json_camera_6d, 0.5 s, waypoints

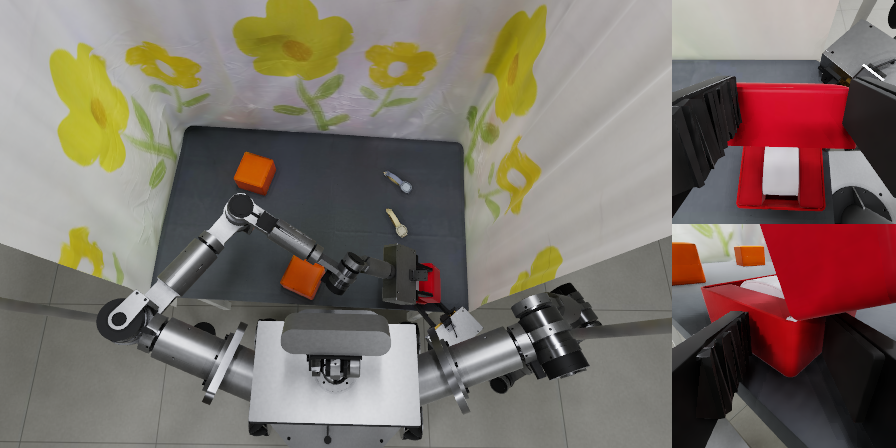R 269 237 1266, -62 -69 37, 78 -60 19, 44. L 247 160 1152, 70 25 67, -6 95 -30, 60. Camera 1301, 0 -30 -95
{"right": {"position": [0.269, 0.237, 1.266], "rotation": [-0.090, -0.405, -0.910, 0.780, -0.597, 0.188], "gripper": 0.044}, "left": {"position": [0.247, 0.160, 1.152], "rotation": [0.713, -0.174, -0.680, -0.056, 0.952, -0.302], "gripper": 0.060}}

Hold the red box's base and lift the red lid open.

{"right": {"position": [0.269, 0.237, 1.266], "rotation": [-0.090, -0.405, -0.910, 0.780, -0.597, 0.188], "gripper": 0.044}, "left": {"position": [0.255, 0.160, 1.150], "rotation": [0.705, -0.179, -0.686, -0.053, 0.952, -0.303], "gripper": 0.059}}
